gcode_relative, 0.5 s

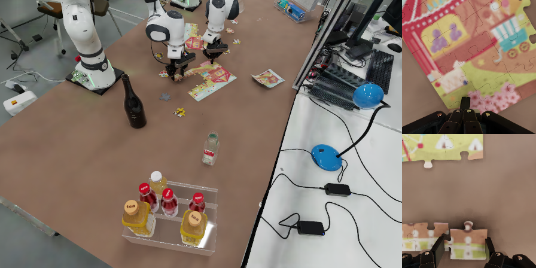R 340 -293 21, -1 1 -100, -39 -92 -1, 61. L 456 -60 15, 0 1 -100, -79 -62 -1, 0. Camera 851 -1140 873, -20 53 -82, 90 44 6

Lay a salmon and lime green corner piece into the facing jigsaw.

T1 G91 G1 X0.4 Y0.2 Z-0.1 A-0.1 B-0.1 C0.1 S21.2
T2 G91 G1 X0.0 Y0.0 Z0.0 A0.0 B0.0 C0.0 S0.2
